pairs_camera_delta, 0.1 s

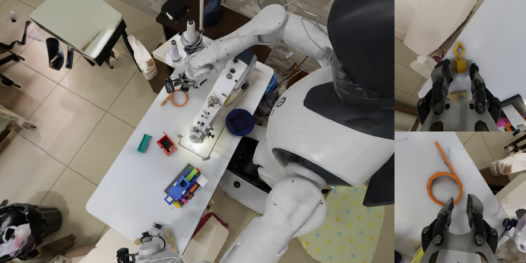R -101 -244 1039, -47 19 86, -34 -94 3, 31. L -246 519 898, -34 24 91, -19 -96 19, 41. Camera 1017, 0 -24 -97

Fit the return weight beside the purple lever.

R: position x=+0 y=+0 z=+0 rotation rx=+0.0 ry=+0.0 rz=+0.0 grip=+1 | L: position x=-1 y=+2 z=+3 rotation rx=-0.2 ry=-0.1 rz=+0.1 grip=+1
